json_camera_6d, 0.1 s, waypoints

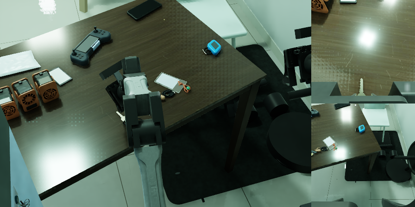R 405 -70 1109, -20 -9 98, 96 -21 18, 73. L -115 16 1379, -42 18 89, 73 -52 45, 28. Camera 1094, 0 -66 -75
{"right": {"position": [0.405, -0.070, 1.109], "rotation": [-0.189, -0.973, -0.129, 0.962, -0.210, 0.176], "gripper": 0.073}, "left": {"position": [-0.115, 0.016, 1.379], "rotation": [-0.542, -0.836, -0.085, 0.730, -0.519, 0.446], "gripper": 0.028}}

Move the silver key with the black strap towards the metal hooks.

{"right": {"position": [0.405, -0.070, 1.109], "rotation": [-0.189, -0.974, -0.129, 0.962, -0.210, 0.176], "gripper": 0.073}, "left": {"position": [-0.122, 0.029, 1.393], "rotation": [-0.541, -0.840, -0.041, 0.738, -0.498, 0.456], "gripper": 0.029}}
